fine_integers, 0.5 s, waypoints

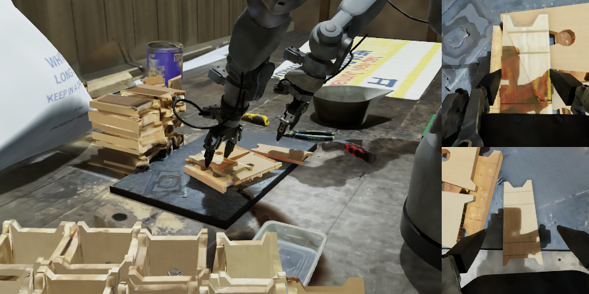R 420 -117 83, 34 2 -94, 4 -100 0, 100. L 521 90 59, 34 -7 -94, -22 -97 -1, 66. Camera -52 1023 551, 47 -79 -38, -86 -51 0
42047,-11743,8282,-30826,-610,-5433,10016,52059,9002,5920,30409,-3460,5393,6623

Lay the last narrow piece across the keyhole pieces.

43108,-11661,3274,-30816,-589,-5344,8535,52059,9001,5920,30417,-3448,5389,2476
